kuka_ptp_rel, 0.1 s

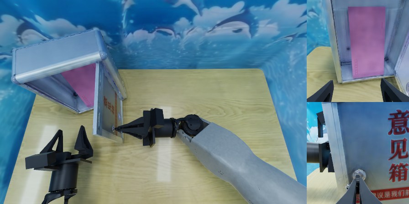R joints -27 -28 63 74 -53 24 57, 482 90 138, -5 98 18, 99 7 -10, 4. L joints -28 0 -2 -113 2 4 -11, 474 235 141, 98 15 -16, 15 -99 1, 63. Camera 414 -7 548, 34 1 -94, 0 -100 -2

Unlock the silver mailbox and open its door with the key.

R: PTP_REL {A1 -1.92, A2 0.92, A3 0.31, A4 -3.60, A5 -1.73, A6 -0.81, A7 6.81}
R: GRIP(0.0)
L: PTP_REL {A1 1.51, A2 -0.53, A3 -0.40, A4 3.51, A5 -0.74, A6 -2.02, A7 -0.82}
L: GRIP(75.2)
